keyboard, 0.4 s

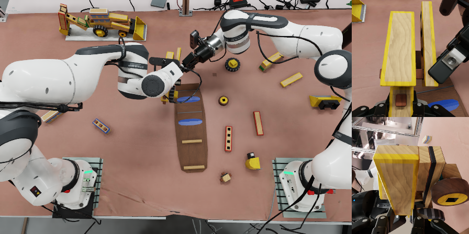R -9 853 502, -80 12 -59, 4 99 14, 31. L -60 886 476, 8 85 52, 99 -1 -13, 32. Camera 1057, -2 95 31, 100 3 0

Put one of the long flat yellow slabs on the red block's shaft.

R> a2 x31 L> d1 s1 x32
